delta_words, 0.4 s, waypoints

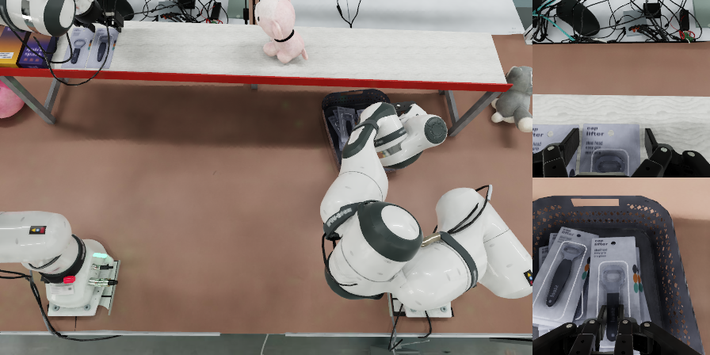R 411 1009 601, -7 87 49, 99 -1 16, 18. L -482 775 833, 0 92 39, 100 0 -1, 79. Camera 1075, 2 92 40, 100 -2 0

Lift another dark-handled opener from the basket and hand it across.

R left 40 up 40 near 20 tipnear 2 tipleft 1 close 18 L up 20 near 5 tipaway 0 open 1
